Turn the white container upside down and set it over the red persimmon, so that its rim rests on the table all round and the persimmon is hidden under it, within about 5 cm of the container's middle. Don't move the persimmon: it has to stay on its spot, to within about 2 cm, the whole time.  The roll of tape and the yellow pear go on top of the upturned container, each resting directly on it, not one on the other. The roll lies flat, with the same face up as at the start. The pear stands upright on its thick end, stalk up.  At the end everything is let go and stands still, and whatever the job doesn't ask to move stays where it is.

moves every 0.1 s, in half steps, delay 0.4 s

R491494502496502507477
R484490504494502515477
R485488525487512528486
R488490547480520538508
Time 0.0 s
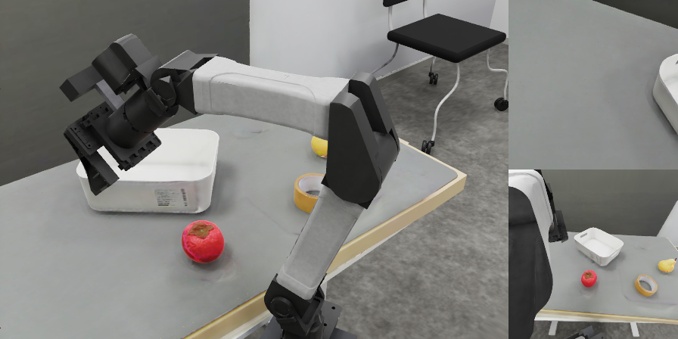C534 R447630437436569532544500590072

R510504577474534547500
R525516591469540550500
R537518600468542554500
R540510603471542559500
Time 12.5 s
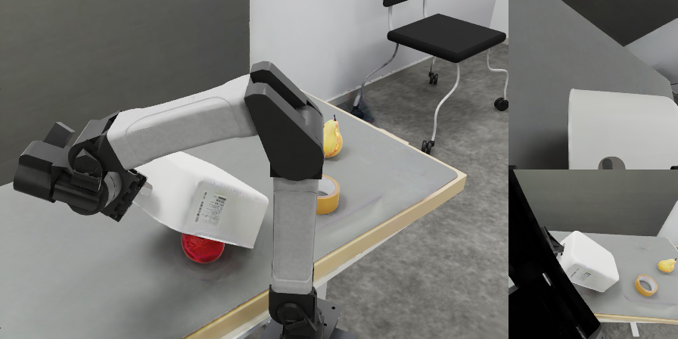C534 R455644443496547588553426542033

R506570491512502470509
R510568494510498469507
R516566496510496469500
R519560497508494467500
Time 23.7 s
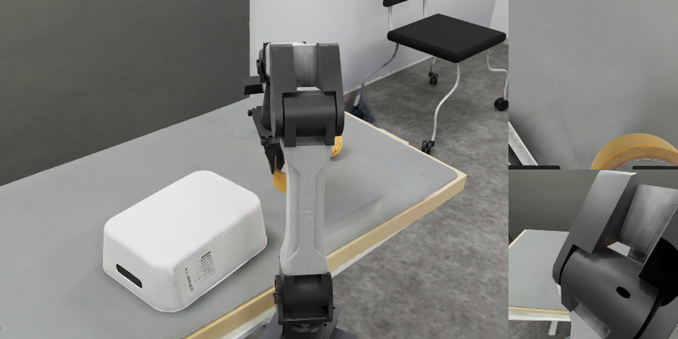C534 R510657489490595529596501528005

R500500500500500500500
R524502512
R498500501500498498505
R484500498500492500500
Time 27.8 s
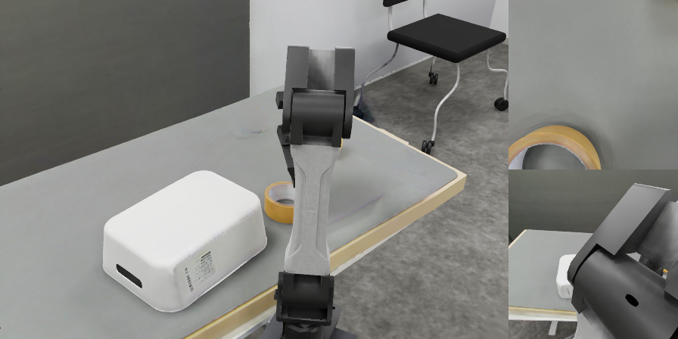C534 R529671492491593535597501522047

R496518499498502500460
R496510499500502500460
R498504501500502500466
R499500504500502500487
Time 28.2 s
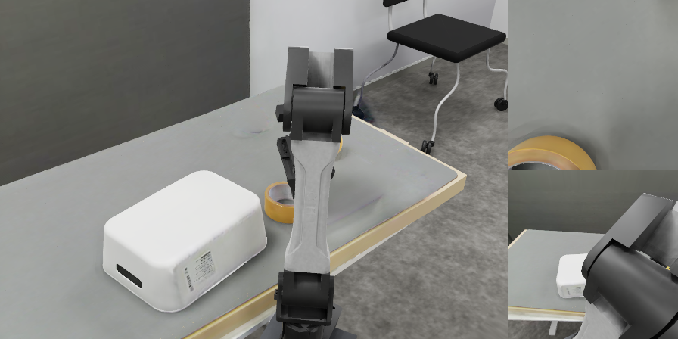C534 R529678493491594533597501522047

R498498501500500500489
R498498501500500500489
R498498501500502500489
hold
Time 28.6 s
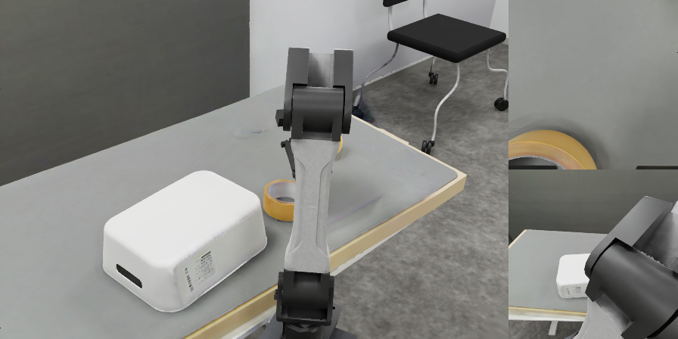C534 R529680493491594533597502522011

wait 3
R501494490496500499490
R500490477490500499490
R499460473485502500490
R497430470485506502490
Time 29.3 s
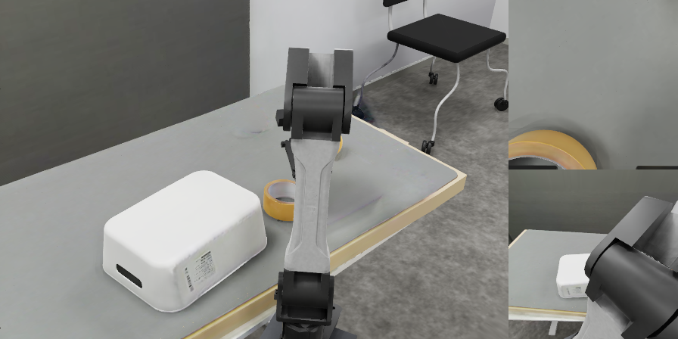C534 R529680493491594533598502522011

R493382486491510502490
R490348499498516500490
R464328497509514498490
R435322488515510498490
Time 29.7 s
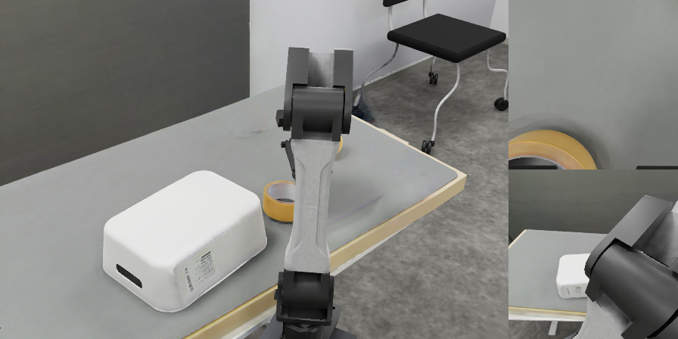C534 R528679491491595529598503521011

R393358457513500499490
R369396438509492498490
R369446422502486499490
R379476416500484498490
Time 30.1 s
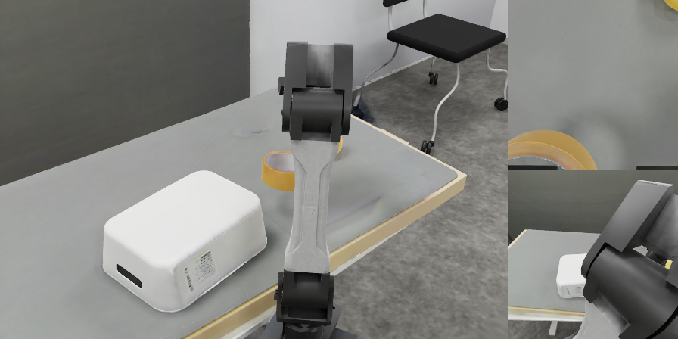C534 R526660494493595530599503515011

R405502418499486498490
R422514425500486498490
R442520442502488499490
R453522457508488500490
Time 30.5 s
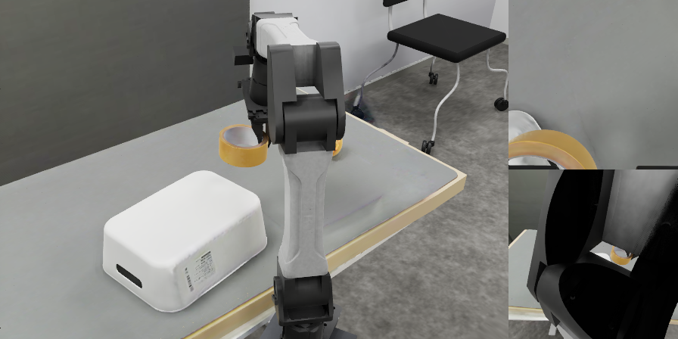C534 R504645488489593536597502524011

R472520479510494501490
R485518494512498503490
R498514501510500502490
R502514500510500502490
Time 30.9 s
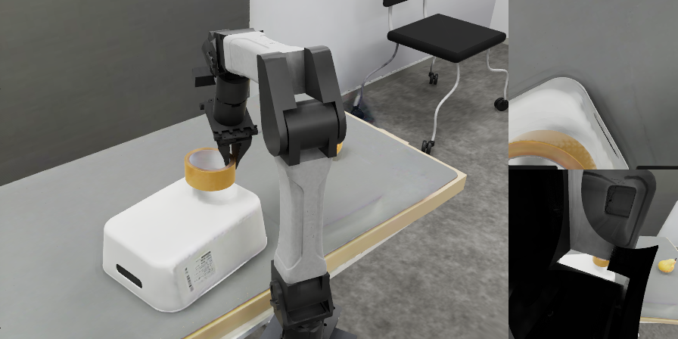C534 R490650475488595529594502534011

R502504500508500502490
R502500500508500500490
hold
hold
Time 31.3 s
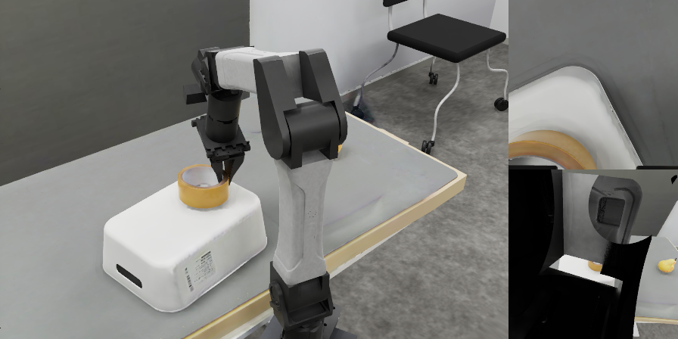C534 R488656472488595528593502536011

hold
R503500497
R503500497
R503500497
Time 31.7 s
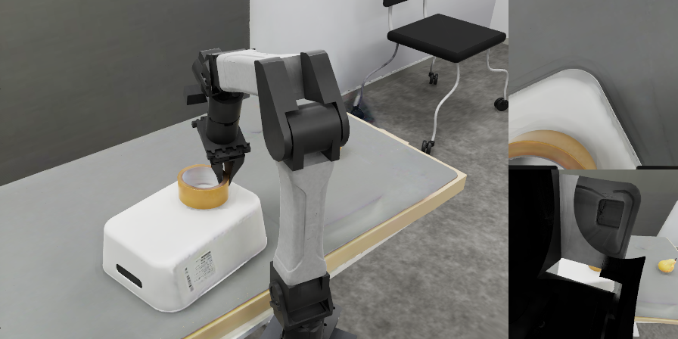C534 R488656472487595530593502536011

R503500497
hold
R503500497
hold
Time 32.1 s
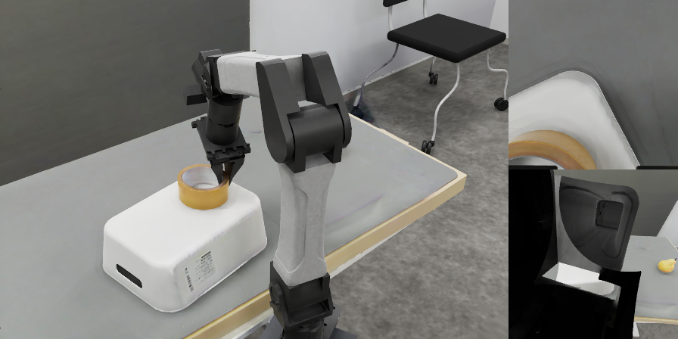C534 R488656472487594532593501536011

hold
R502500499498500500523
R502500499498500500523
R502500499498500500522
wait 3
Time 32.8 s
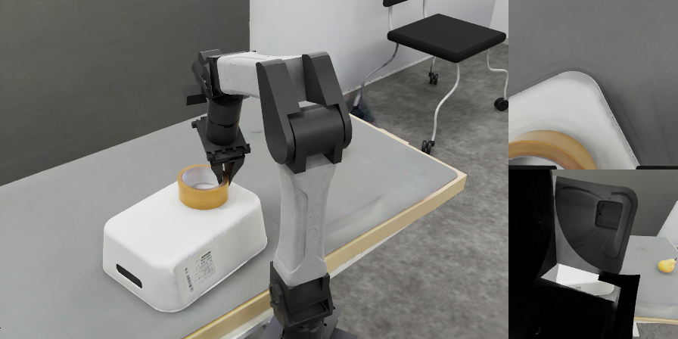C534 R488656472487594532593501536011

hold
hold
hold
R500494494498498500500
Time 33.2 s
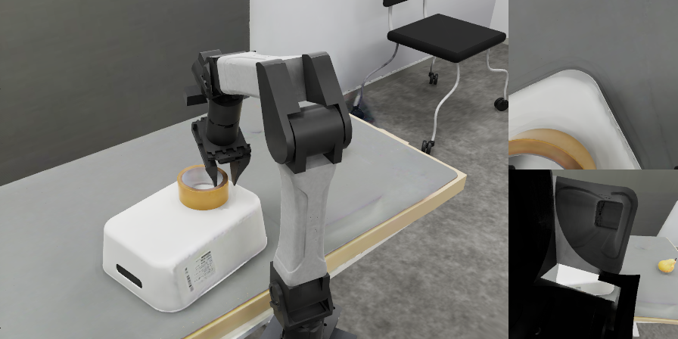C534 R488656472488594532593500536034

R503490488494500499500
R505474487494498499500
R504456491
R502430532509500504500
R505414569522502510500
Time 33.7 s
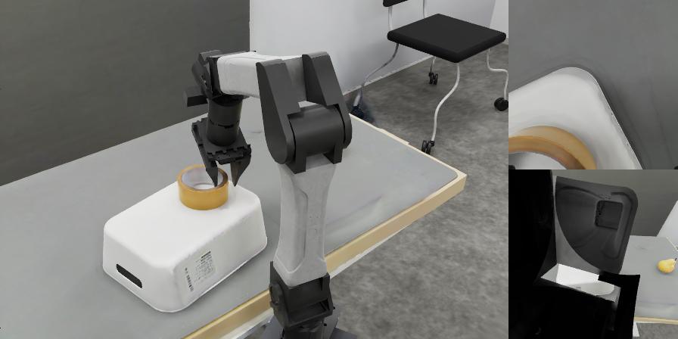C534 R489657471488594531593500536034

R535418616532510512540
R562438646536518511540
R590470659535520509528
R597486663537518507507
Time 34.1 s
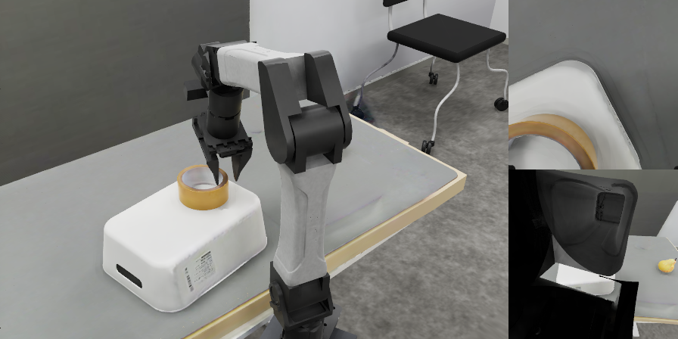C534 R490650471488594531593500536034

R602496660540514506500
R604498660542512506500
R607506655542510504500
R610514652542508504500
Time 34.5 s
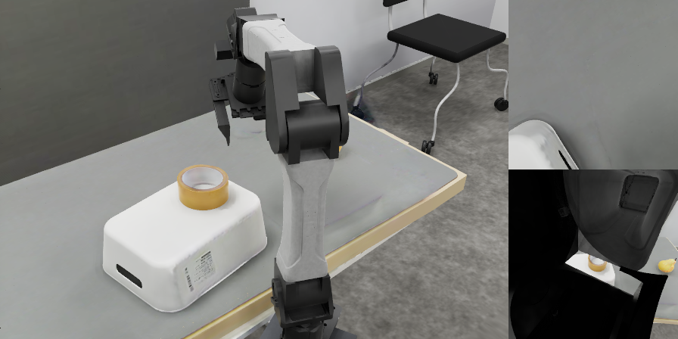C534 R501642491489588546597499523075

R602522635538506503500
R592524624536506505500
R578518608532504504500
R566510597530502503500
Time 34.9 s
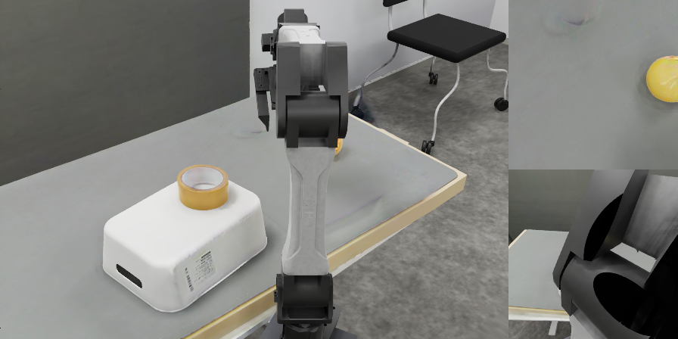C534 R521647511494581559599499511075

R552500579526502502500
R542494564522502502500
R523488547516500500500
R512486536514498501500
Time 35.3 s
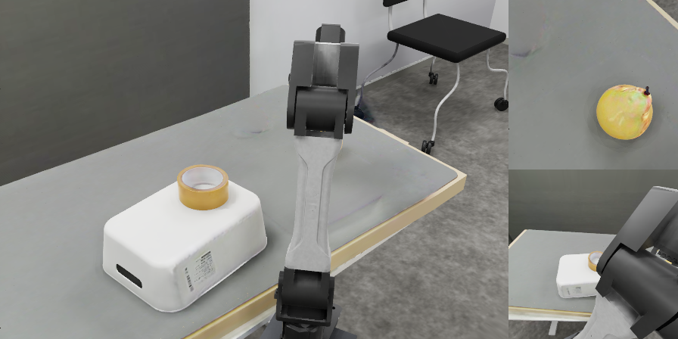C534 R536656525497575566600500504075

R503486528510496501500
R502490525510496501500
R503490521508498500500
R505492522508498500500
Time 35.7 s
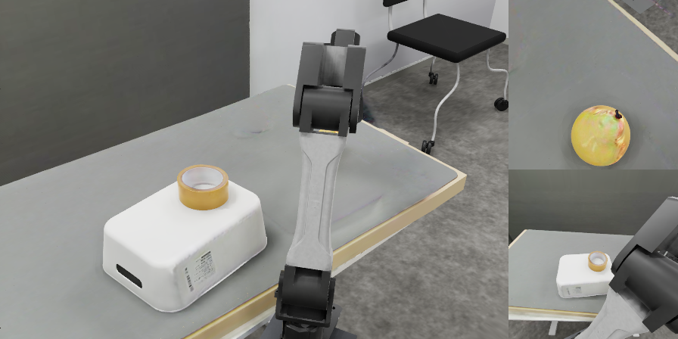C534 R543658531498571571600501501075

R504494517506498500500
R503496513
R502498507
hold
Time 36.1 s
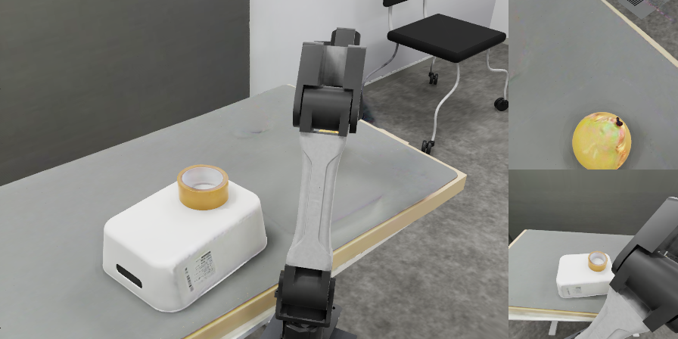C534 R542657533498569572600501502075

hold
hold
hold
R504506509
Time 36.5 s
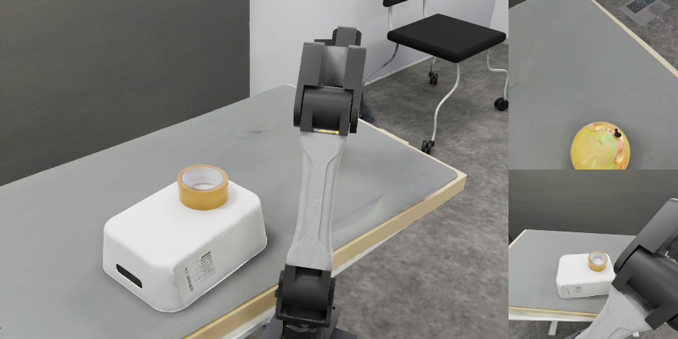C534 R543656535497567574600501503075

R509512521
R515524539
R514538549
R511544548
R504546542
R498540532
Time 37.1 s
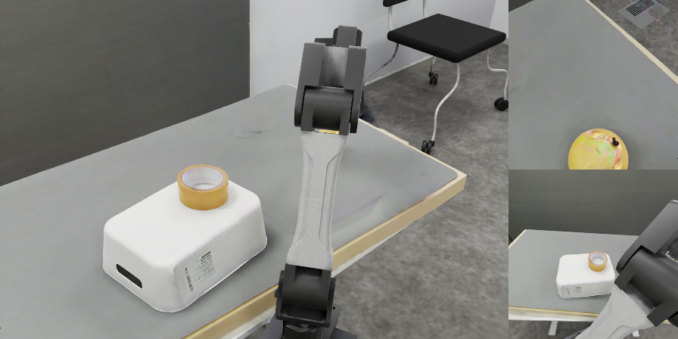C534 R544657538497566575600501503075

R497532530
R494526525
R495522521
R495514513
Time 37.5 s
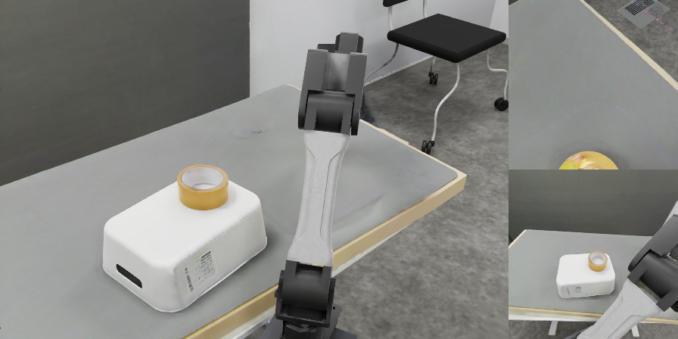C534 R546664546497567574600501503075

R496506507
R495500503500500500495
R495498503500500500495
R494500500500500500490
